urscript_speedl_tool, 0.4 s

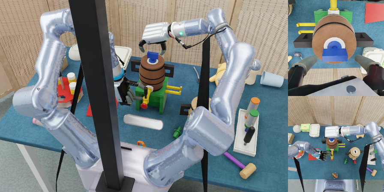R 35 721 943, 0 99 17, -97 -4 22, 65, tips 4 58 133, 5 142 141, -7 87 84, -25 86 81, -44 91 80. L -4 879 853, 97 26 -4, -26 97 1, 46, tips -1 60 137, 1 128 145, 11 83 87, 29 84 82, 48 90 80. Camera 1050, 0 72 69, 100 0 0

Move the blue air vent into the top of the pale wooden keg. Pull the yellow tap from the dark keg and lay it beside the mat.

speedl(in_tool([0.000, 0.000, 0.031, 0.00, 0.00, 0.00]), a=5) # right
rq_move(166) # right
set_thumb([-0.001, 0.010, 0.000]) # right
set_index([0.000, -0.011, 0.000]) # right
set_middle([0.000, 0.000, 0.000]) # right
set_ring([0.000, 0.000, 0.000]) # right
set_little([0.000, 0.000, 0.000]) # right
speedl(in_tool([0.001, 0.000, 0.035, -0.01, 0.00, -0.02]), a=5) # left
rq_move(204) # left
set_thumb([0.000, 0.014, -0.002]) # left
set_index([0.001, -0.015, -0.003]) # left
set_middle([0.000, 0.000, 0.000]) # left
set_ring([0.000, 0.000, 0.000]) # left
set_little([0.000, 0.000, 0.000]) # left
